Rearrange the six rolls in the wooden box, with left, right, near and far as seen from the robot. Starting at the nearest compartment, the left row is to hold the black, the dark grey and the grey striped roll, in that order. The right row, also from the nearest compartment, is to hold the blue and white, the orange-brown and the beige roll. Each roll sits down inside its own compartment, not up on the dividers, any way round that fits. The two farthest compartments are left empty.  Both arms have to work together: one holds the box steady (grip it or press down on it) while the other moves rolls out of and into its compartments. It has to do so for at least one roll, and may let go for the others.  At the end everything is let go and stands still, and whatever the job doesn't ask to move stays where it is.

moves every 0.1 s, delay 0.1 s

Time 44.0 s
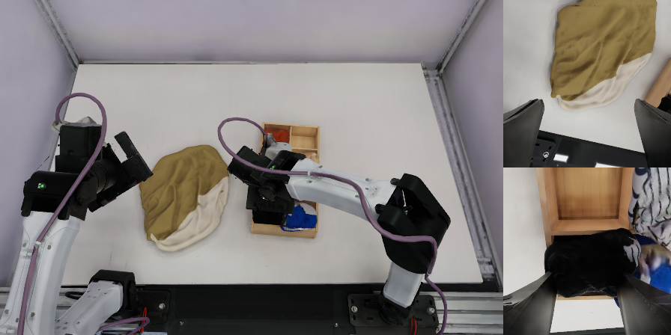C561 R506719350504591541599501488052 L431682349498576565585467541086

R501500499
R502500499
R502500499
hold
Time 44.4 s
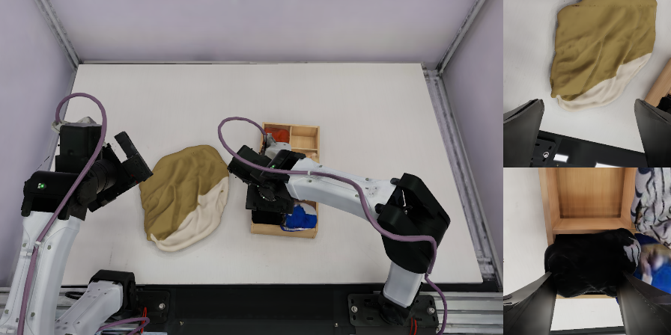C561 R506719350503591541599502489052 L431682349498576565585467541086

hold
R501500500500501500519
R501500500500501500519
R501500500500501500518
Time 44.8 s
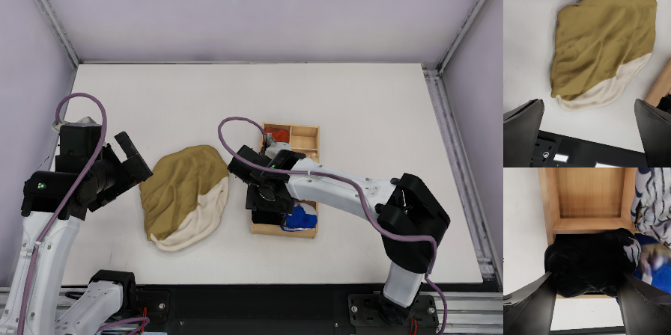C561 R506719350503591541599502489060 L431682349498576565585467541086

hold
hold
hold
hold
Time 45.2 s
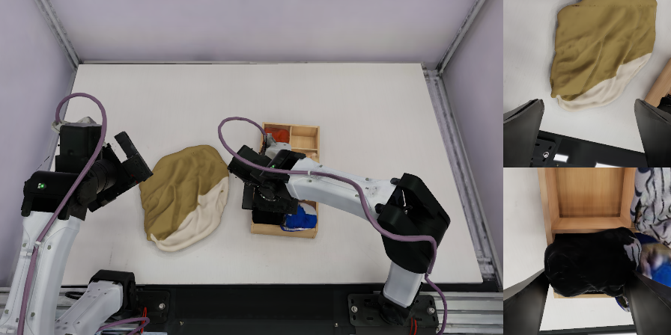C561 R506719350503591540599501489069 L431682349498576565585467541086

R501484500503500504500
R501469500507500508500
R503454505510500511500
R504444510512500513500
R507458523509500509500
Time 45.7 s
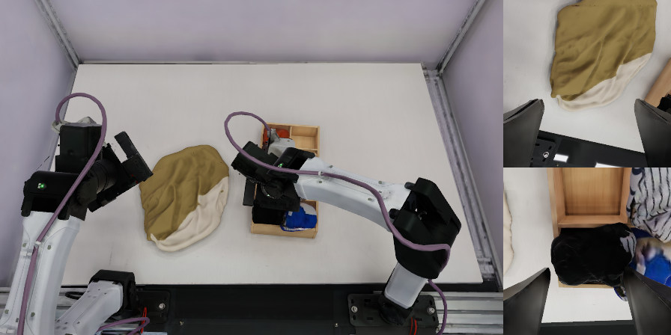C561 R506709350496589546599511488069 L431682349498576565585467541086

R507476535506500504500
R505488542503499500500
R502495544502497499500
R499499544501496498500
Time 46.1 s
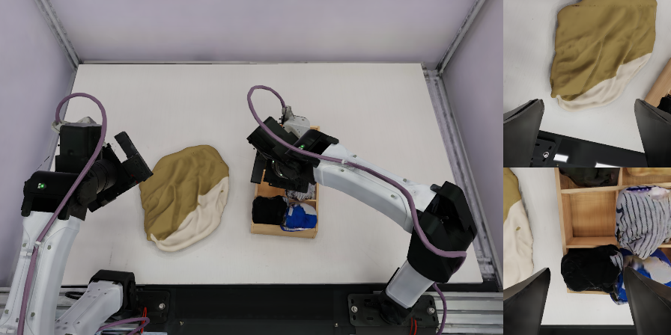C561 R510703362495587550598514485069 L431682349498576565585467541086

R499499544501495498500
R499498546502495499500
R500499545501495499500
R500499540501495498500
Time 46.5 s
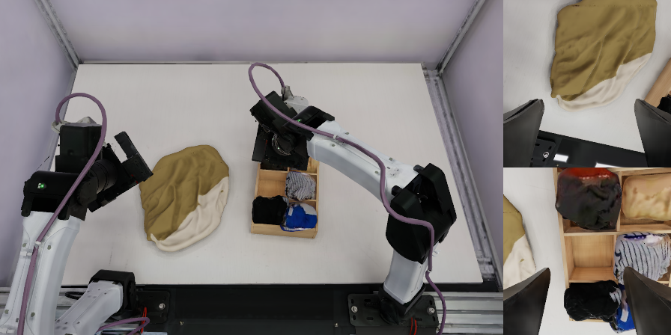C561 R511704375497587550598512485069 L431682349498576565585467541086

R498499530501495499500
R497507518499495498500
R496512509498496498500
R496515508497497497500
